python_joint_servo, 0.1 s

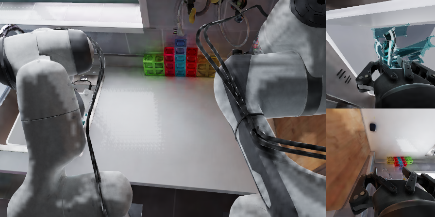R joints 2 -61 9 -159 3 126 6, 353 -165 601, 47 -1 -88, 0 100 -1, 88. L joints 16 49 13 -127 -14 189 -48, 456 552 98, 12 28 -95, -99 11 -9, 57. Camera -106 -12 1117, 53 11 -84, 10 -99 -6
right.servo_j([0.043, -1.071, 0.162, -2.781, 0.059, 2.202, 0.107])
right.gripper.move(0.088)
left.servo_j([0.274, 0.847, 0.224, -2.219, -0.252, 3.294, -0.846])
left.gripper.move(0.057)

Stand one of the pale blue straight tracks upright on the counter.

left.servo_j([0.266, 0.938, 0.243, -2.129, -0.269, 3.287, -0.868])
left.gripper.move(0.058)
